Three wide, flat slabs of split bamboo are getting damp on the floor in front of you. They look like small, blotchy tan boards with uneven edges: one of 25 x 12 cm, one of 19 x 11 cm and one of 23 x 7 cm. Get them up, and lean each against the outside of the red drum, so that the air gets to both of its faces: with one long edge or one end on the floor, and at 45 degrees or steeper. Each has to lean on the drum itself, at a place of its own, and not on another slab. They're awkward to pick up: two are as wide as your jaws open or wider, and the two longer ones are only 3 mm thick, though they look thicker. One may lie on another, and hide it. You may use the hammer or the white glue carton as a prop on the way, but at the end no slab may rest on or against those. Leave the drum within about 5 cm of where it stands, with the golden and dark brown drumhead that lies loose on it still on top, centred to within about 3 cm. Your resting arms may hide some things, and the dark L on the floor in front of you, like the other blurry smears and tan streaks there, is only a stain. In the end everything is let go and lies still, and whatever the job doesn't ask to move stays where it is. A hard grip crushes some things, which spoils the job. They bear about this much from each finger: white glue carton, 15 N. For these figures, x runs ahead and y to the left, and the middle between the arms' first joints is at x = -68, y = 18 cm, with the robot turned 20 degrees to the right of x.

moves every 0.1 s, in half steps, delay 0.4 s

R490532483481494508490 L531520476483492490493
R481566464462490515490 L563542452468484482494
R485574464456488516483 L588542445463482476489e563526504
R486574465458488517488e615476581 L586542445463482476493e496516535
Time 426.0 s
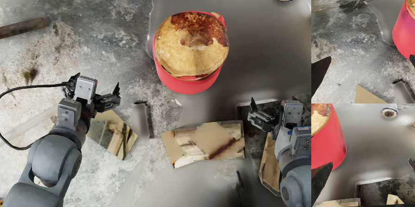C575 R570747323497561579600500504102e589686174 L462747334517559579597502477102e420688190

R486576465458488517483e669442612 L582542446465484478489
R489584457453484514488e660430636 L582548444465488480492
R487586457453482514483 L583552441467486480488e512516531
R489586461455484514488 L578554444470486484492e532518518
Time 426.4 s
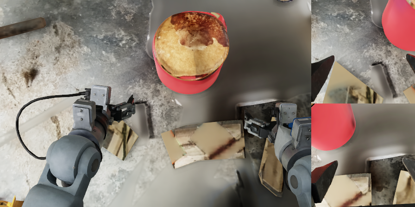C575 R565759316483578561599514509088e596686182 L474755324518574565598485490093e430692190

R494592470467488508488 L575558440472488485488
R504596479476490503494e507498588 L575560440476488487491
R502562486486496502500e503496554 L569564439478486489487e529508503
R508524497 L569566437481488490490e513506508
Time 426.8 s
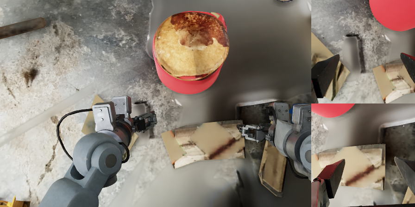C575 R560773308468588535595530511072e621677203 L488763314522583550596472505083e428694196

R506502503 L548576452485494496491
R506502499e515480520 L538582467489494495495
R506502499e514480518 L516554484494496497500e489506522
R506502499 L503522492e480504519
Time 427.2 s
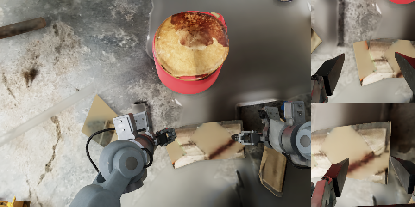C575 R558788303461591516592537511061e625674221 L504776301527589537591464521067e438697196

L498502502
hold
hold
hold
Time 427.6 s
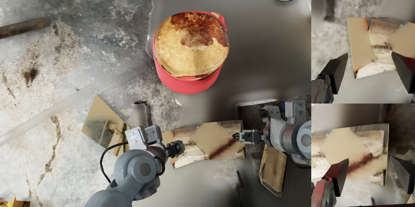C575 R559788304462591516592537511061e627672223 L511788295529590532588462527061e439698198

hold
hold
hold
hold
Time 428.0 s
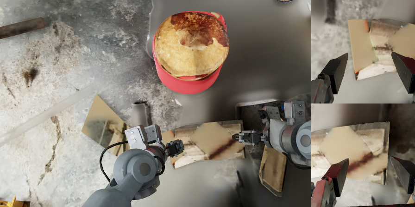C575 R559789303462591516592537511061e627672223 L510788296528590532589463527061e438698199

hold
R498512502 L502512504
R496526502 L505524507
R494534501500498502500 L507532507e478506537
R492532499e500496534 L507528505500498502500e469506542
R498520500e506486535 L502520504
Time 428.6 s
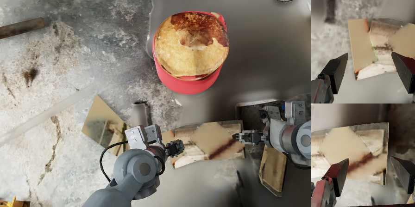C575 R559789303462591516592537511061e627672224 L510789296528590532589463527061e437698200

R502516500 L506516501
R502516502 L504514501e479502527
R498514498500498500500 L504510501e473500529
R494512499e501492524 L500512502
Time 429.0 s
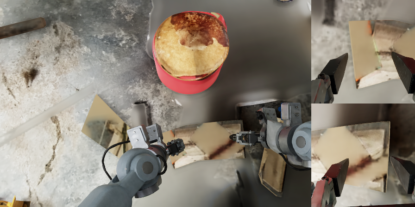C575 R557794304461591516592538511061e626673227 L511794297527590533589463528061e434699206

R498514500e501490528 L502514500
R502510500 L502510498
R502508500 L500506500e484498516
R498506500 L502504502e480498521
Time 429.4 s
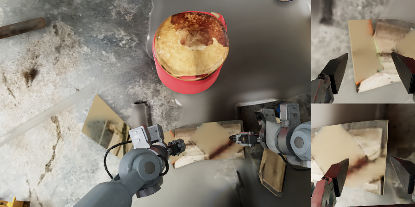C575 R558797304461591516592537512061e626672229 L512796297527591533589463528061e431699210

R496506500e500494518 L500506502
R496506499e502490520 L502506500
R498504498500498498494 L502504498500500500494
R500504496500498498494 L500500500500500500494
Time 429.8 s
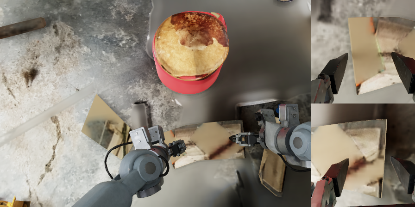C575 R558799304461591516592537512061e626671233 L512798297527591532589463528061e430700212

R500504496498500500495
R497502494
R498502496
R498502496
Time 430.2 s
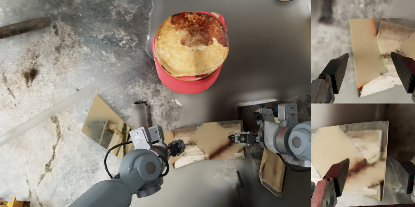C575 R558799304461591516592537513058e626670236 L512799297527591533589463528058e429700214

R498502496
R498502496500500500495 L500500500500500500495
R498502496500500500495 L502500500500500500495
R498502496
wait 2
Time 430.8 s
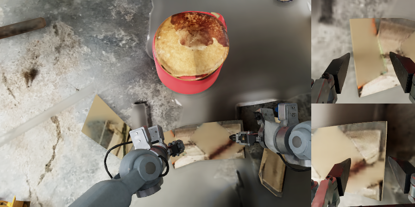C575 R558799305461591516592537512055e626670236 L512799297527591533589464527055e429700214

hold
R498502498500500500494 L500500500500500500495
R498502498500500500494 L500500500500500500495
hold
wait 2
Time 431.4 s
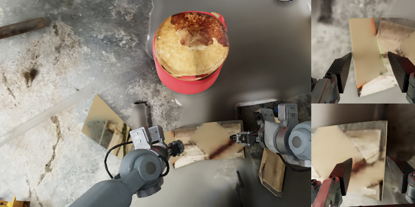C575 R558799304461591516592537512050e626670236 L512799297527591533589463527050e429700214

hold
R500500498500500500494 L500500500502500500494
R500500498500500500494 L500500500502500500494
L502500498500500498495
L504500498
R496500499
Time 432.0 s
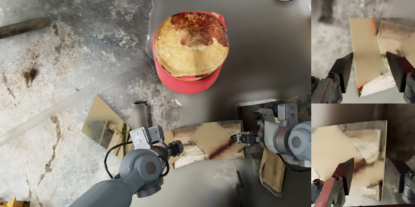C575 R558800304462591516592537512046e626670236 L512799298527591533589464527046e429700214

R496500499 L504498498
R496500499500500502494 L504498500500502500494
R496498499500498502494 L504500498500502500494
R496498499 L504500498500500498495
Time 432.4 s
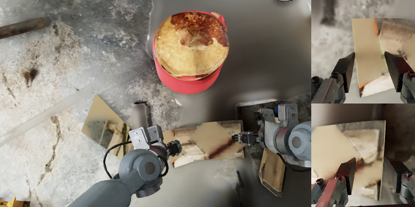C575 R559800304462591516592536512041e626670236 L511799298527591533589464528042e429699214

R494498497 L506498497
R494498499 L506498499
R494498499 L506498499
R492498499 L506498499
R492498499 L506498499
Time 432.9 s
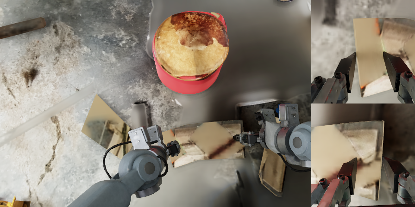C575 R559800304462591517592536513037e626670235 L511799298526591533589464527038e429699214

R494498499 L506498499
R494498499 L506498499
R492498499 L506498499
R492498499 L506498499
R494498499 L506498499
R494498499 L506498499
R490494497 L510494499
R488490497 L512490501
R485486496 L512486501
R486484498 L516482502
R484480498e508484513 L516480502e490500515
R482476500e510482515 L518478502e486498518
R478462503 L515462506
R476448505 L513446506
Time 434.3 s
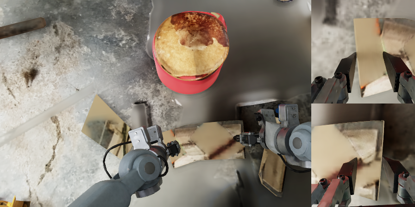C575 R559799304463591517593535513037e627669235 L511799297526591533589464528037e429699214

R448456506 L485454506
R419466514 L459468509
R399478514501496506500e476518537 L437484510502498498500
R401484514501494506500e473520542 L437488510
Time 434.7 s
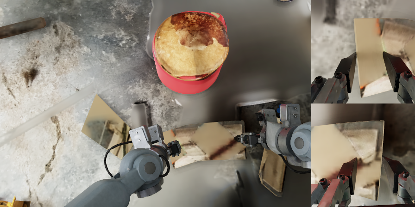C575 R559795303464592516593535512037e628666237 L511795297525591532589465528037e426699215

R427488511500494504500 L463490507502498498500
R427488509501496506500 L463490507
R418490508 L454490506501498496500
R422490506499496506500 L459492509
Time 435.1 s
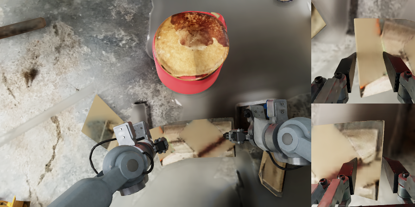C575 R549792305464592516593534513037e627667239 L500791298525591533589465528037e418695213

R425490509499496504500e472512538 L461492507501498496500
R421490512e467512542 L457488507501498494500
R425488509501496506500 L461490509
R426488507501496506500 L463490507e482484488
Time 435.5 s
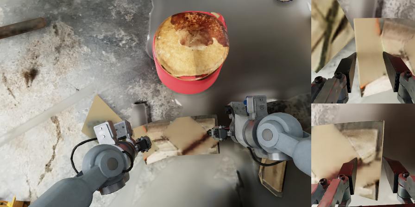C575 R537791306463592515593535515037e622671244 L488791299524591533589466530037e411691212

R422492508 L457490507501498496500e476480487
R424488505501496506500 L459492507
R426488507501496506500e466508534 L463492509
R421490510e459510541 L457492507501498494500
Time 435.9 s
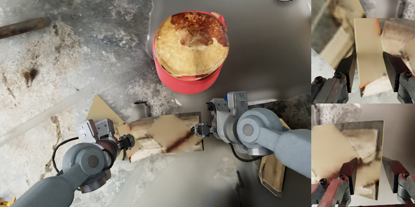C575 R526791308463592514592535516037e616674250 L478790300524591534588465531037e405687211

R424488507 L461494507
R424488507500496504500 L461494507
R420492508 L456492505500498496500
R424488505499496506500 L459494507
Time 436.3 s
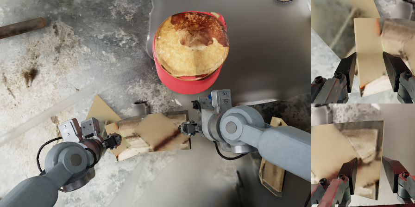C575 R517792309463592514592535517037e611677254 L469790301524591534588465532037e401684209

R426488505499496506500 L461494507
R420490508499496504500e452506532 L457494507501500496500
R424486505501496506500e456502532 L459494509
R436488506501496506500 L470494506501498496500
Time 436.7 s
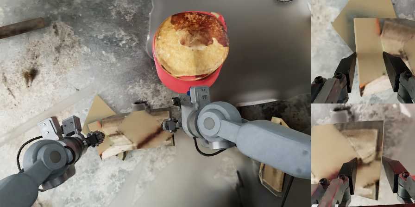C575 R503791312463592514592534519037e602680260 L455790302522591534587466534037e394678209

R442492503 L476496505501498494500
R438490504 L472498505
R452490502 L487496506
R462496501 L497502504
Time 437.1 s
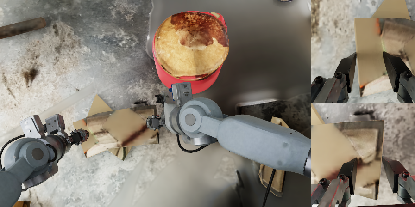C575 R493791313463592513592535520037e594682264 L445790303522591535587466535037e390674209

R466502498e478496517 L500506504
R468502498e480496519 L500508504e493496511
R473498497 L507504505e494496513
R476498499 L511504507
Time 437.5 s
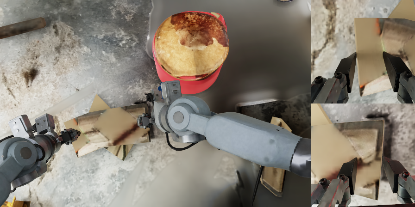C575 R487792314462592513591535521037e589683266 L439790303522591535587465536037e388672209

R478502499 L513506506
R480504498 L513508506
R481504496 L515508504
R481498496 L515502504
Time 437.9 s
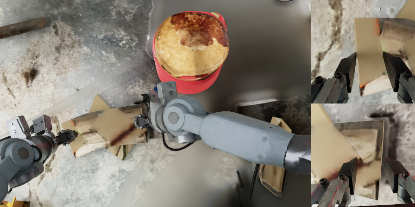C575 R485794314462592513591535521037e586683268 L437793303522591535587465536037e387671211

R481494496 L515498506
R482490498 L515494508
R481490496 L515494506
R479490496 L515494506
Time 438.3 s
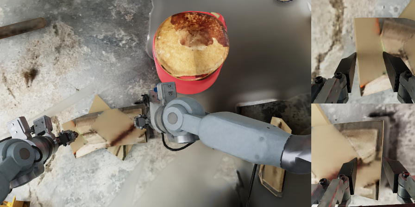C575 R484796314462592513591535521037e585683268 L437795303522591535587465536037e388672211

R479490496 L515494506
R481490496 L515494506
R481490496 L515494506
R488494499500498504518 L506496503502500498519
R498496500500498502518 L498500502502500498519
R506494503500498502518 L490498499502500498518
R517494508500500502509 L475496495500500500508
R528470513500500500505 L465464492
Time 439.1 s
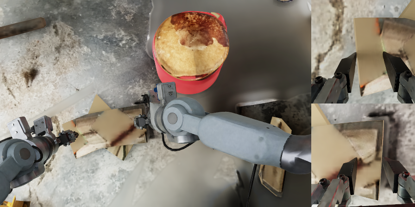C575 R484797314462592513591535521039e585683268 L437795303523591535586465536039e388672211

R532444516 L461434495502500502500
R544428513502504498500 L471432495516518512500
R559426505502506498500 L481448490525534521500
R583452486501510494506 L496474480527540521500
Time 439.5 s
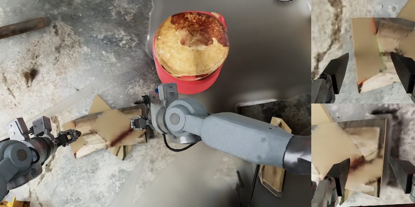C575 R484796313460591512590537521058e586683268 L437795303525590535586463535058e387671211

R598474480501514490506 L498492480527540521500
R603488471501516490509 L498504480525540523495
R603492469501516490506 L496504482527540523495
R605492469501516490507 L496504484527540523494
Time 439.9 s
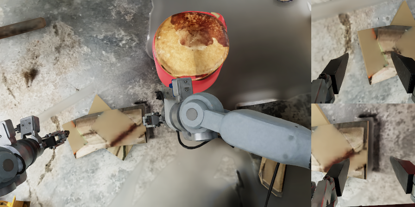C575 R496785313463592512592534519059e598677266 L430783302522588543593468517059e379658209

R605492469499514490505 L492506481525540523500
R605492469499514490507 L492504485527540523500
R605492471501516488505 L490506487527540523500
R607492469501516488507 L490508483527540523495
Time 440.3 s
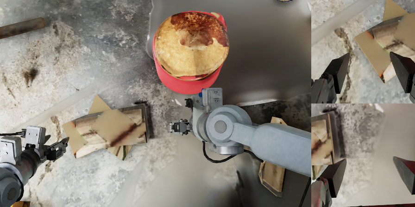C575 R517783308472595516596527509068e612673258 L430782300523581554597484484055e377653210

R605494469501516488506e547474440 L488506485527538525495
R609494470501516488508e543472438 L487504490529538525495
R607494469499516490505 L491502493529540523500
R609492472501516488507 L489506491527538523500
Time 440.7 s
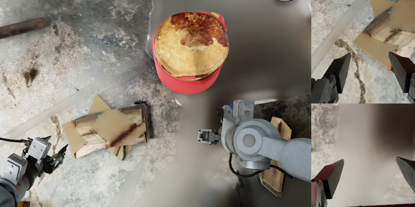C575 R538783301482597518598519498075e623667249 L430782297528573562589505454052e376652211

R608492475501516488505 L489504493529538523500
R605496473501516488507 L489504491529538523495
R607500473501516488505 L487504492529538525495
R577530485499512492505e508496469 L489504493529538525494
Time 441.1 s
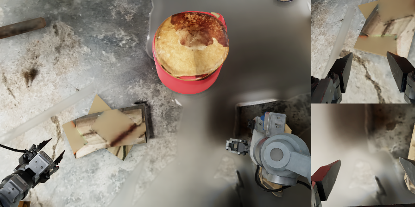C575 R560782294492598519599511488083e632660239 L429783294536565568569531434048e376653211

R550560496500506496500e490524485 L489504493529538523500
R525546503 L489504493529540523500
R516516502 L487504494529540523500
R505498507 L487502496529538523500
